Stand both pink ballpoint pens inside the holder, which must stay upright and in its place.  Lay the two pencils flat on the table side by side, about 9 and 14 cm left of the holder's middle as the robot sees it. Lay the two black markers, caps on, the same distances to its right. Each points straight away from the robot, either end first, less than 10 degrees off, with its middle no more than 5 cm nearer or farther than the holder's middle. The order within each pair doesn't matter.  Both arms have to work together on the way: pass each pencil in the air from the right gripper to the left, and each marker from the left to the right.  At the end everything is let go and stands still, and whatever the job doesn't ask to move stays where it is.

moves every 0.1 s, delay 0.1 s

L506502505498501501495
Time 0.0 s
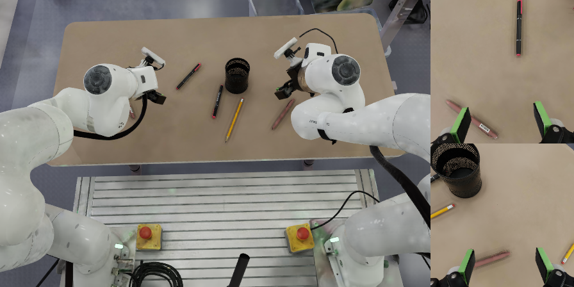C566 R555752415480586548576483563081e606642294 L444757411517587546586510450082e402644291

L512503511495501502500
L526506525489502505485
L536508535485503507488
L544509544482504508476
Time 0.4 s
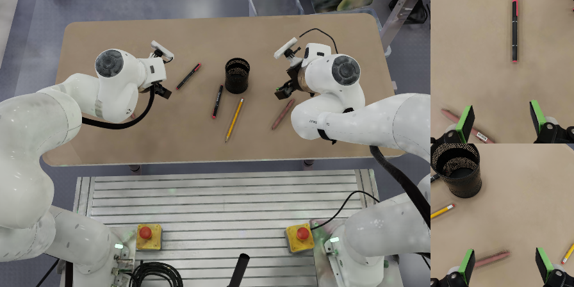C566 R555752415480586548576483563081e606642294 L451760417514592535584508447069e406645301

L546510547481504509485
L543509543482504509474
L541507540484503508484
L528504528489502506483
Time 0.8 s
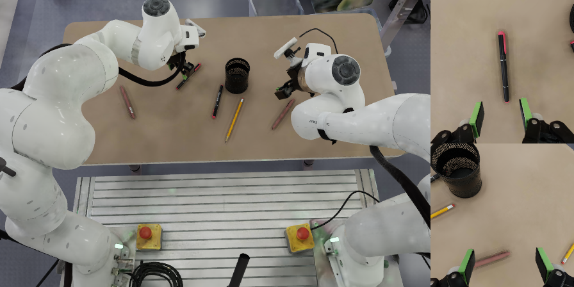C566 R555752415480586548576483563081e606642294 L468764435505599509580502440046e417654328

L517502519493501504490
L506499507497500502500
L502498502
hold
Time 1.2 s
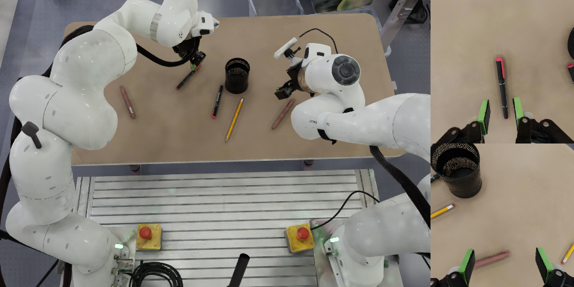C566 R555752415480586548576483563081e606642294 L474766442500600500579500439032e422663340

hold
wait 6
R497500497499502502500 L500504500
R494499493498504504500 L500509500
R486498485495509507491 L501518501
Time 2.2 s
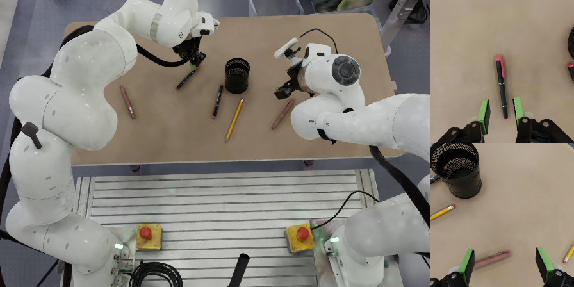C566 R554752414479586547577485561081e606642293 L474766442500600500579500439032e423663340

R481497479493512510491 L501524502
R475496474492514512486 L501526502
R475497472492516514493 L501523502
R475497471492516513486 L500515501
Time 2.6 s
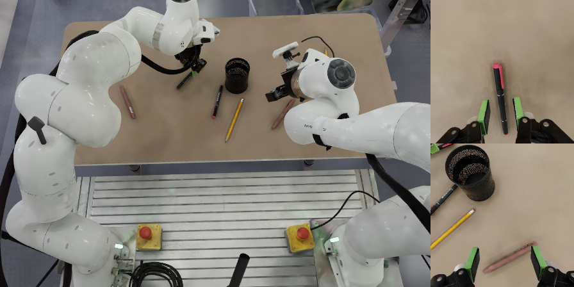C566 R546751405475587542589504546067e608642288 L475776442500600500579500439032e423665343

R474496472491516513492 L500510501
R474496472491517514486 L500505501
R474496473491516514493 L500503501
R475498472492516513487 L500502501500500500468
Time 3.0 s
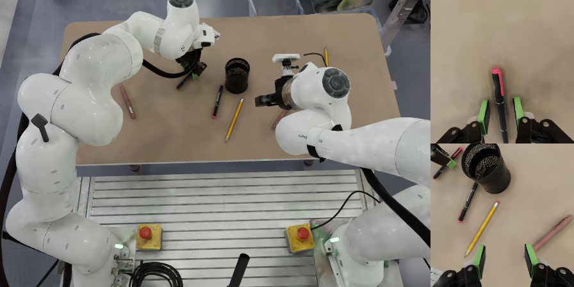C566 R536750393467587537594527520051e610643282 L475779442500600500579500439032e424666344

R474497472492516514492 L500501501500500500468
R476497474493515513488 L500501501500500500472
R479497477493514512493 L500501501500500500481
R486498485495510507493 L500494501500500500490
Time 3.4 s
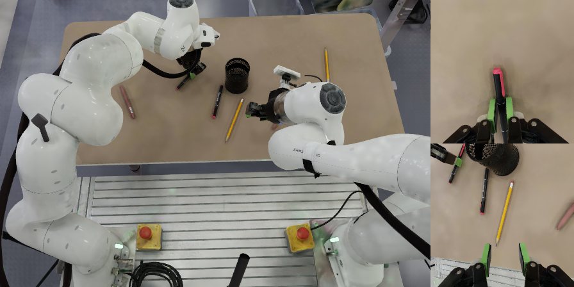C566 R526749382459585534589545493036e612644278 L475780442500600500579500439011e424666344

R491498490497506505500 L500488501500500500490
R497499496499503502500 L502477494499499499490
R499499498 L504470485498498498490
L511474466497495495490
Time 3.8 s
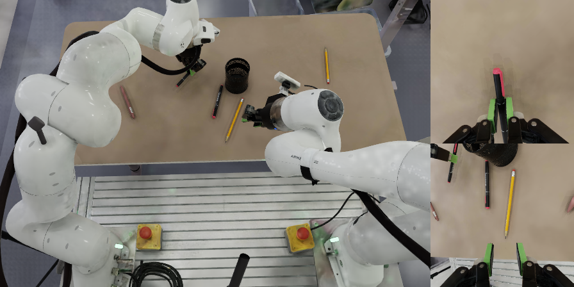C566 R522749378457584534585550484031e613645277 L475773441501600500580499440011e423664341

L515482452496493493490
L519492439496492491490
L520494437496491489490
L526494440495490488490
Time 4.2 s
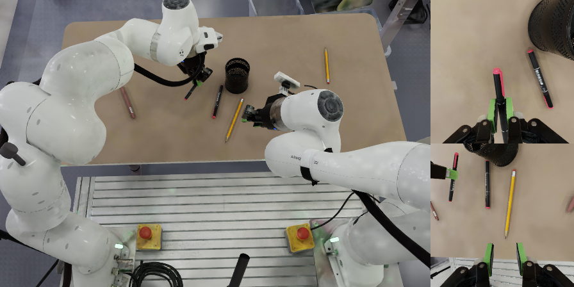C566 R522748378457584534585550484031e613645277 L483766421512599495585487449011e420655329

L532492447495489488490
L546489462494488487490
L555487471493487486490
Re495501496 L557486481493487486490
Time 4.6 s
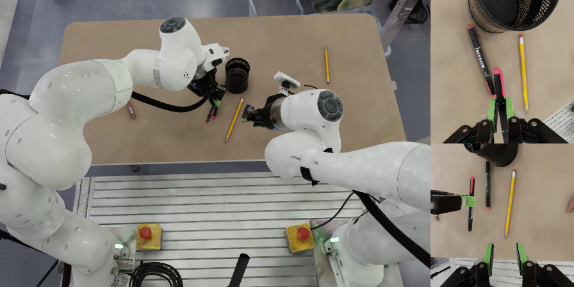C566 R522748378457584534585550484031e613645276 L500762401532594491588467467011e418650318

Re495501496 L555487485494488487490
L541491491496491490490
L526495495497495494490
L510497499498498497490
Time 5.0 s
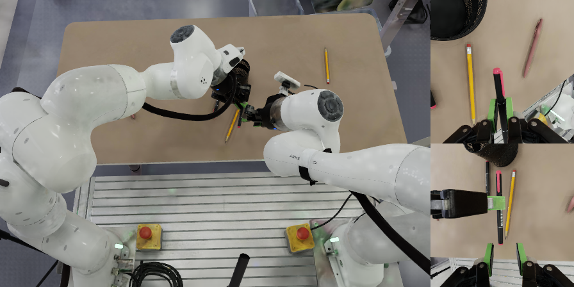C566 R522748378457584534585550484031e612645275 L520758396548587491586451483011e421651319

L504498500
hold
hold
hold
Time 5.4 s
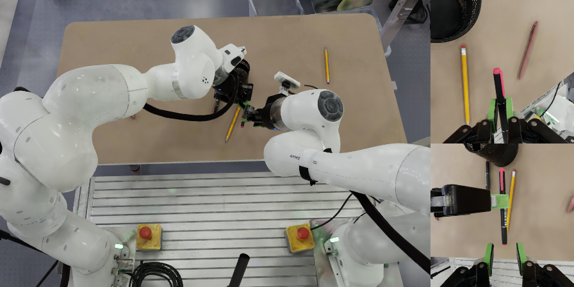C566 R523748378457584534585550484031e612645276 L521758396549587491585450485011e421651319

R499504502
R497507503
R492513506
R489516508
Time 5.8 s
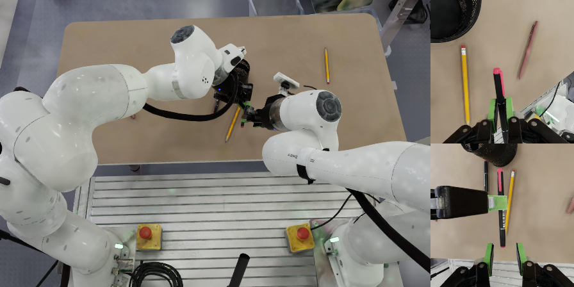C566 R522751379458584534585550484031e610644278 L521758396550586491585450485011e421651319

R490517509
R491515509
R493508504
R496504502
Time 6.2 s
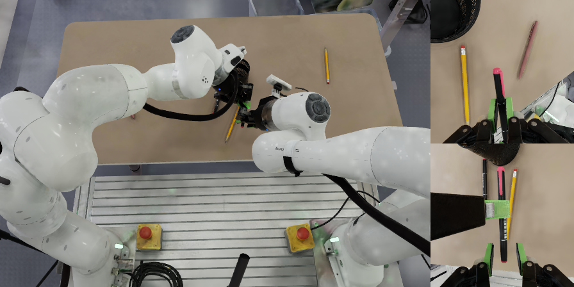C566 R518757382458584534585549484031e605642289 L521757396550586491585450484011e421651319

R499500501500500501468
R500499501500500501468
R499500500500500500471
R499500500500500500480
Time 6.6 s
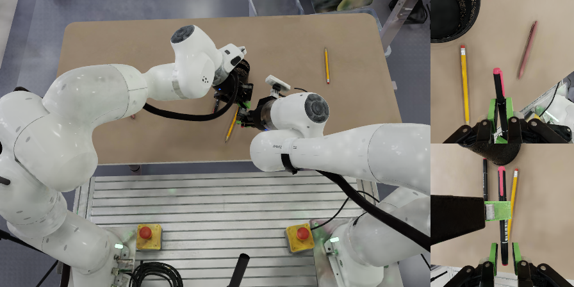C566 R518758382457584534585550484015e604642291 L521757396550586491585449484011e421651319

R500500500500500500489 L500500500500500500522
R500500500500500500490 L500499500500500500522
R500500500500500500490 L497494501500500500521
R500500500500500500490 L494489501500500500512
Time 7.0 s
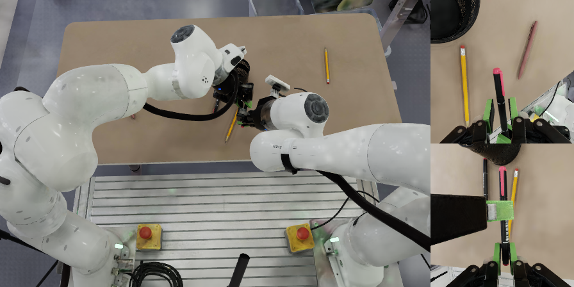C566 R518758382457584534585550484010e604642291 L522757396550586491585449484025e421651319

R506502505500499497490 L487483504501500502500
R513503510500498494490 L482481506501500505500
R529507522498496488490 L477493512502501511500
R538508529497494484490 L476505517504503515500
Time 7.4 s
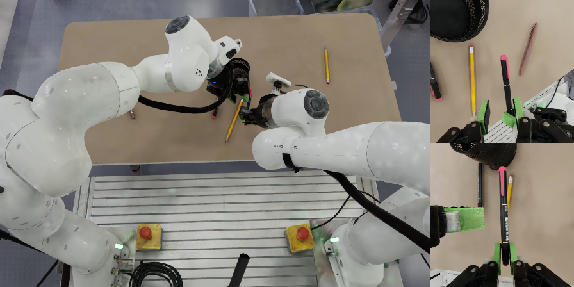C566 R522759385462586533589544487010e603642291 L516751398546589492587454483033e419650317

R549509538497493480490 L476521523505503520500
R550511540497492478490 L477529526506503522500
R545515539497493479490 L479528526506503522500
R539516539498494482490 L481524523505503519500
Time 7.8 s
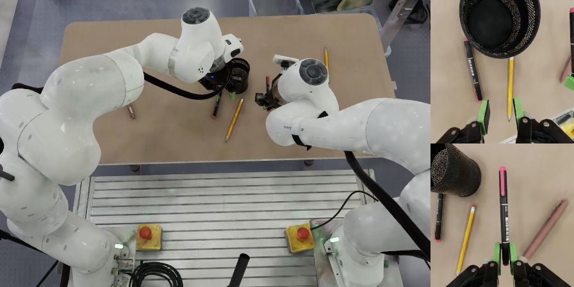C566 R542764401485595527599517497010e598643297 L505760407519598496595481476033e422652323

R523520533499496488490 L486515515504502514500
R514524530499498492490 L491510511503501509500
R502524521500499497490 L496504504502500504500
R499520516 L498500502
